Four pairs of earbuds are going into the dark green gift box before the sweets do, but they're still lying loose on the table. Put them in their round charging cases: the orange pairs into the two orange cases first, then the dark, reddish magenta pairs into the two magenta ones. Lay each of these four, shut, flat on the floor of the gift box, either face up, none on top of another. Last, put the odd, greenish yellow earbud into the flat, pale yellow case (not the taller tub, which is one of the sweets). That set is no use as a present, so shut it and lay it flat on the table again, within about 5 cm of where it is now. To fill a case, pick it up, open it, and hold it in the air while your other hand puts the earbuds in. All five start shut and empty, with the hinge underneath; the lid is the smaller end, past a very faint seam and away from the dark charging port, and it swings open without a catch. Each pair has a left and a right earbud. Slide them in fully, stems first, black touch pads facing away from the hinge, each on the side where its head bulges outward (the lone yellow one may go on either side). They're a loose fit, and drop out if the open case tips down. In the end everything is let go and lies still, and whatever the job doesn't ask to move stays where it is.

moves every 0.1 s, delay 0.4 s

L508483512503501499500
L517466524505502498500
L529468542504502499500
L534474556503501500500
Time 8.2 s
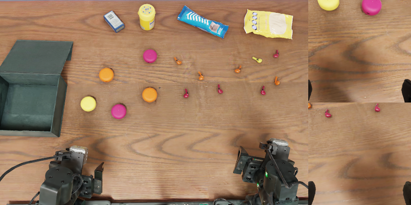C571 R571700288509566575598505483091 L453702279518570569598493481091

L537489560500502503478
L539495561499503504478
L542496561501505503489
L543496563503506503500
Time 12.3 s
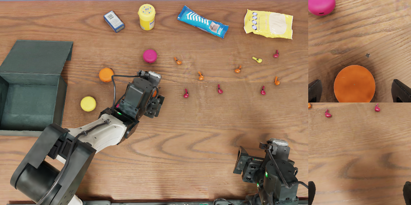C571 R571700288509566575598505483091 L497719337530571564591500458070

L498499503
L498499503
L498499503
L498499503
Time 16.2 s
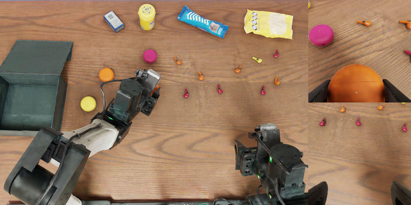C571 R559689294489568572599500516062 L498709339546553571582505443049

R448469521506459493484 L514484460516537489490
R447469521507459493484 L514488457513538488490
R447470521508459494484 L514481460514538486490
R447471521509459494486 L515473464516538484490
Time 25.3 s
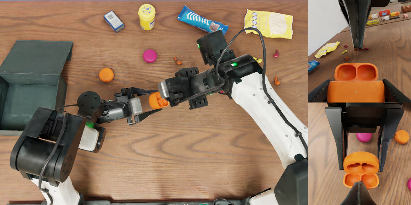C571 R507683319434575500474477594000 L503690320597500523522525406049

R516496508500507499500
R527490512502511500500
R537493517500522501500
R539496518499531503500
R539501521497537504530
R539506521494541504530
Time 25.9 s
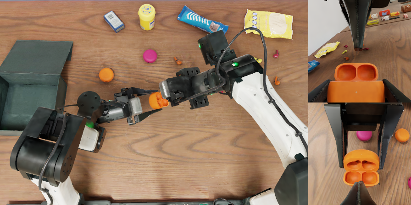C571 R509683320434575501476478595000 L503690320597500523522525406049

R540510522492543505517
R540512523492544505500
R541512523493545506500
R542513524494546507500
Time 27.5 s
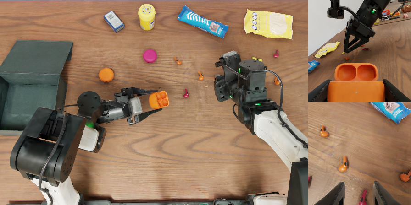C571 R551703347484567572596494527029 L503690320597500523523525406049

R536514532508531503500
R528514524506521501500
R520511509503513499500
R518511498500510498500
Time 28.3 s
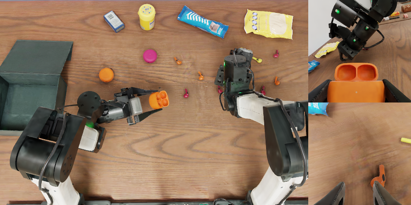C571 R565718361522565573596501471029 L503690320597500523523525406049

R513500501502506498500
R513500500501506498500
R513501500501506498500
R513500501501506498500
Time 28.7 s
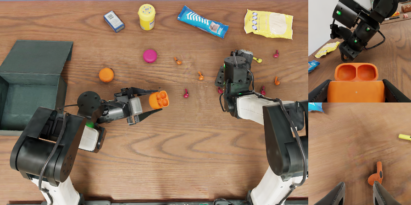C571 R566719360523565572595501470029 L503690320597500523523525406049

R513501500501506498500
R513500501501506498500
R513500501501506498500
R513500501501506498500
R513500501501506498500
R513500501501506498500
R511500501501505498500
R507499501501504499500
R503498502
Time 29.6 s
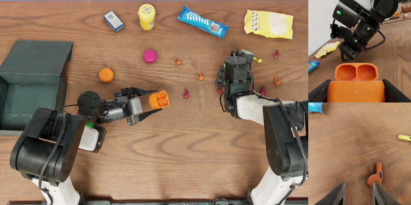C571 R566719360523565573595501469029 L503690320597500523523525406049

R502498502
R501498502
R501498502
R500498502
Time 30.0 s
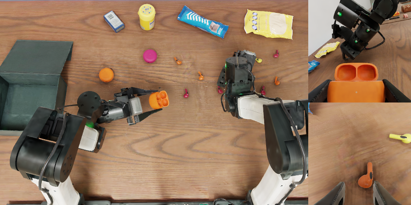C571 R569720359527565571594499465029 L503690320597500523523525406049

R500498502
R500498502
R500498503
R500498503
R504504503501502500500
R509509504502504500500
R509511505501504500500
R507511505
R504507507
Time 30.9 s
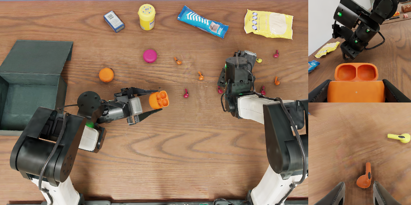C571 R569720359528564571593499464029 L503690320597500523523525406049

R503503509
R502502508
R501502505
R501502504
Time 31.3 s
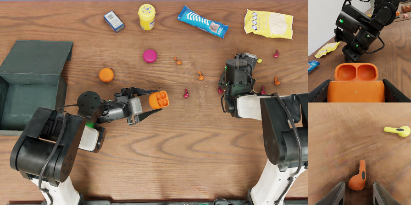C571 R571724360530565570592499462029 L503690320597500523523525406049

R500502503
R500502503
R501502503
R500502503
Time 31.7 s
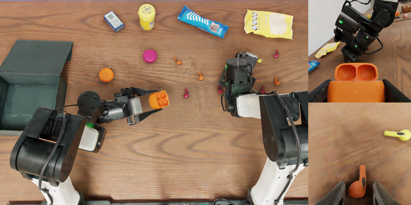C571 R572725361531563571592499461029 L503690320597500523523525406049

R500502503
R501502504
R500502504
R500502503
R500502503
R500502503
R500502503
R500502503
R500502503
R500502502
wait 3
R499502499499499500495
R500501499499499500495
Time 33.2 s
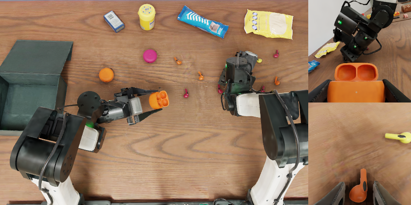C571 R572725362531563571592499461029 L503690320597500523523525406049

R500502499499499500491
R500502499499499500491
R500501499499500500491
R501501498499500500492
R501501498499500500493
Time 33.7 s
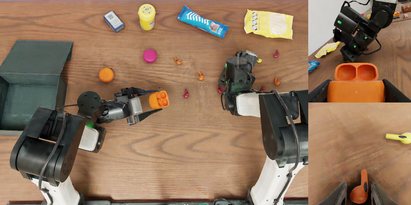C571 R572725362531563571592500461024 L503690320597500523523525406049

R501501498499500500495
R501501498499500500495
R496480495501500500506
R490459493502500500500
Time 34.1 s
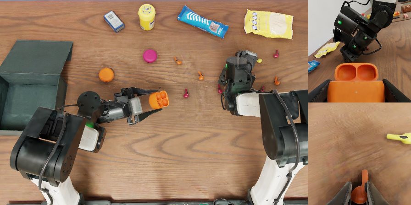C571 R572725363530563572592500461016 L503690320597500523523525406049

R482447488500489499500
R476439490501478500500
R469432496502467498500
R464432498501461497500
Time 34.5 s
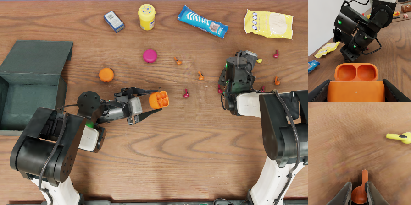C571 R572724361531565570592499461016 L503690320597500523523525406049

R462440495499458495500
R462440493500456494500
R461443489501455492500
R461445486501455492500
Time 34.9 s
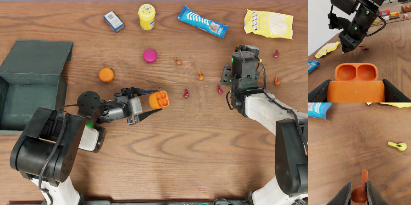C571 R566710357518569570598497479016 L503690320597500523523525406049

R460447485503455491500
R460447485504455491500
R459448483505455490500
R458449482507454490500
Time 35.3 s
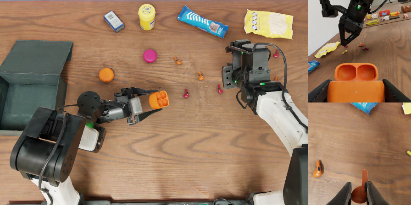C571 R557699351495577563598492518016 L503690320597500523523525406049

R456452481508454490500
R457456480508454490500
R458460480508455489500
R458465481508455489500
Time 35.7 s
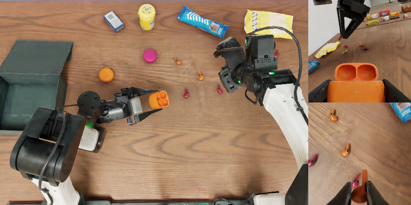C571 R549691344478584550582487556016 L503690320597500523523525406049

R458469480508455490500
R459473479508456490500
R459473478510456491500
R458473478511456492500
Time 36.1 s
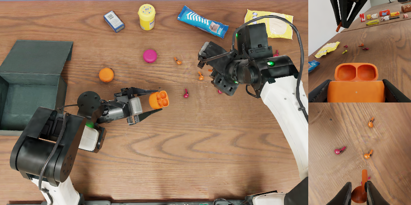C571 R538681337469588537548481585016 L503690320597500523523525406049

R454482477511461493500
R450491477511465495500
R463514479505477496500
R477531484501487496500
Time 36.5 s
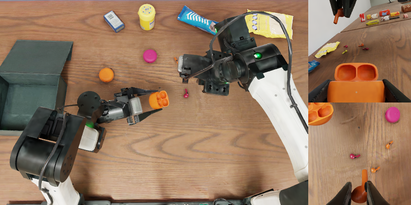C571 R528676330466591526511477597016 L503690320597500523523525406049

R491529488498494496500
R497519489497497497500
R498504494
R497499494
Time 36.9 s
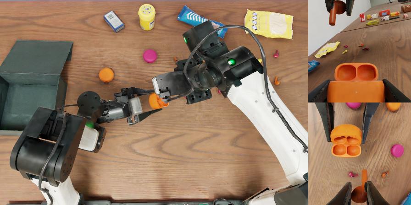C571 R512675323463591520473469591016 L503690320597500523523525406049

R497499494
R497499494
R497499494
R497499494
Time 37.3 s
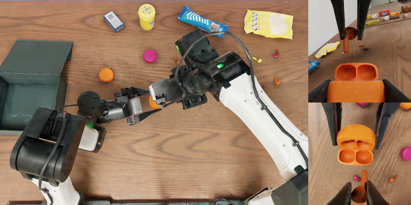C571 R512682322466593517471473592016 L503690320597500523523525406049

R498498495
R498496496
R499495497
R499494498
R499494498
R499494498
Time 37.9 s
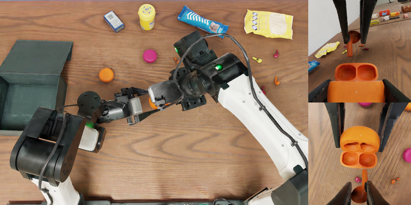C571 R511683321467593516470474592016 L503690320597500523523525406049

R499494498
R499494498
R499494498
R499494498
R500494498
R500495499
R500497499
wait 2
R497501499
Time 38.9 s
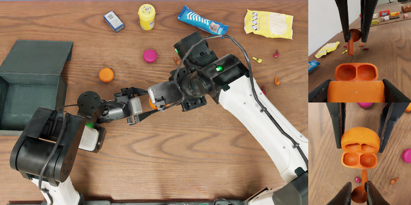C571 R511682321466593516469473591016 L503690320597500523523525406049

R494503498
R492506497500501501500
R492508497
R494508497499503501500
R494508497499503501500
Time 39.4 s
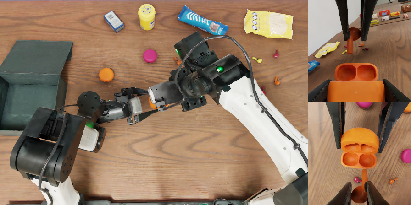C571 R511682321466592517469472591016 L503690320597500523523525406049

R497505498499503501500
R499502499499503500500
hold
hold
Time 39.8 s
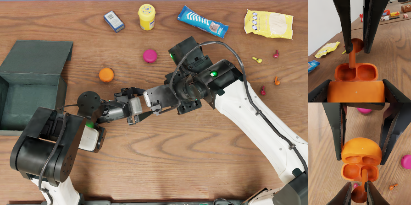C571 R508684320464592517468471590016 L503690320597500523523525406049

hold
hold
hold
hold
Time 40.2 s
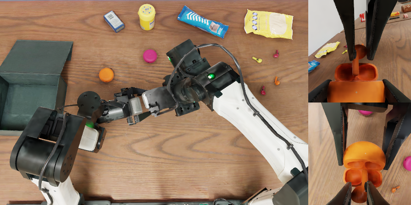C571 R507686319464592517469471591016 L503690320597500523523525406049

hold
hold
hold
R499500500
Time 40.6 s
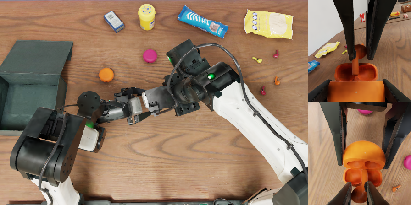C571 R507686319464592517470472591016 L503690320597500523523525406049

R498502500500500501500
R497503499
R496504498
R496505496
R496505496
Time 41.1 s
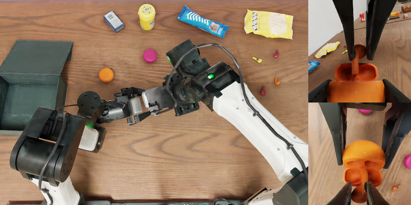C571 R507686319465592517471472591016 L503690320597500523523525406049

R498505497
R500505498
R501505499
R501505499
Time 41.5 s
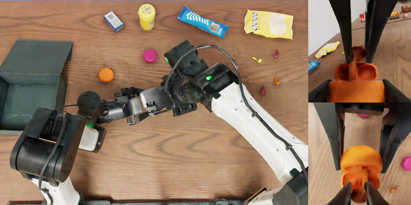C571 R506685319464591518471471591016 L503690320597500523523525406049

R501505499
R501504499
R501503499
hold
hold
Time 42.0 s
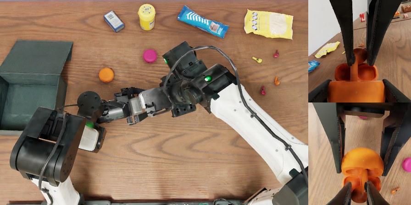C571 R505686319463591518471471591016 L503690320597500523523525406049

hold
hold
R497500499500499501500
R495499498
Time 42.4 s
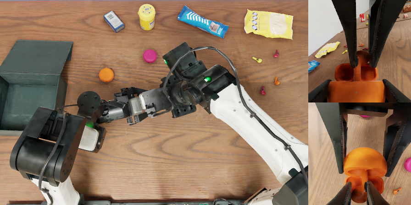C571 R505687318464592517471472591016 L503690320597500523523525406049

R495499497
R496499497500498501500
R497500498500499501500
R497500499499500501500
R497501498
R497502499
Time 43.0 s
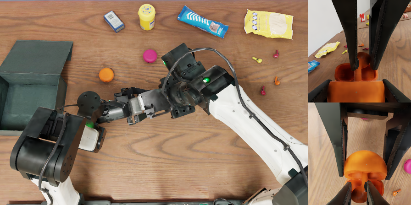C571 R504687318463591517471471591016 L503690320597500523523525406049

R497503499
R497505498
R498506498
R498506498
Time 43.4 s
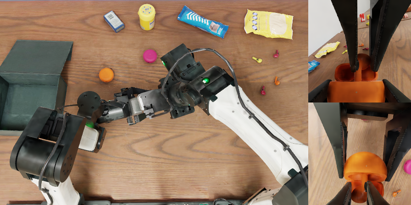C571 R504687318463591517471471591016 L503690320597500523523525406049

R499504498
R499503498
R499503498
R500502498
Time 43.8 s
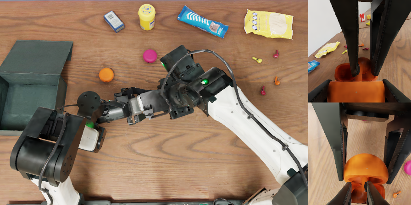C571 R503688318463591518471470591016 L503690320597500523523525406049

R500503498
R500502499
R500502499
R500502499
R500502499
R500502499
R500502499
R500502499
R500502499
R499502499
R500502499
R500502499
R500502499
R500502499
R500502499
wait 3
R500501500500500500514
hold
R500501500500500500496
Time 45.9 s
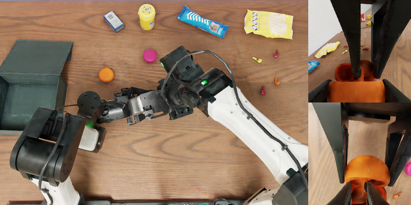C571 R503688318462591517471471591015 L503690320597500523523525406049

R499500501500500500491
hold
hold
hold
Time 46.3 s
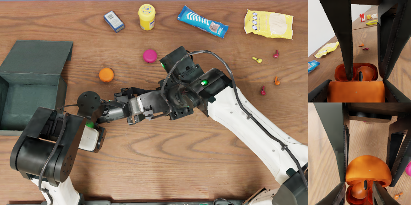C571 R503688317462591517471471591026 L503690320597500523523525406049

hold
hold
hold
hold
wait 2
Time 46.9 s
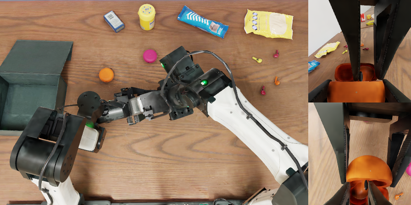C571 R503689317462591517471471591019 L503690320597500523523525406049

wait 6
R500492502502500501505
R500486502504500502505
R503482501500500508500
R508479498496500513500
R510475496493499518500
R511471494492499521500
R512464504497502518500
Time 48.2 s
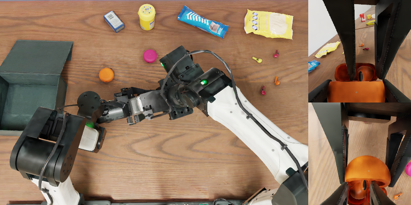C571 R503688318462591517471471591023 L503690320597500523523525406049

R515459515502505515500
R519484525499517512507
R523512529493527510507
R523531532488534510500
